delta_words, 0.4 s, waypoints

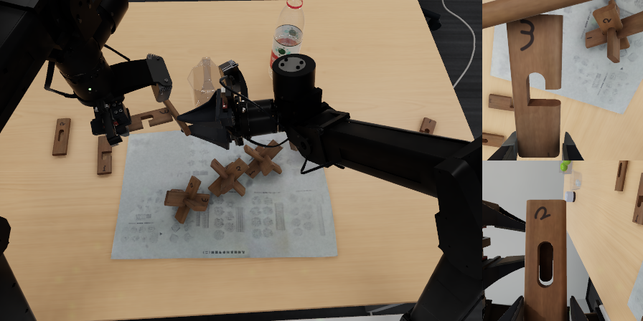R -71 517 337, -99 13 -4, 13 99 6, 28. L -178 511 334, 11 99 2, 33 -2 -94, 28. Camera 704, 3 88 47, 100 -3 0

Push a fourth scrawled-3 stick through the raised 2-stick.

R left 3 down 1 near 2 tipnear 2 cw 5 tipleft 5 close 28 L right 2 away 1 tipaway 0 close 28
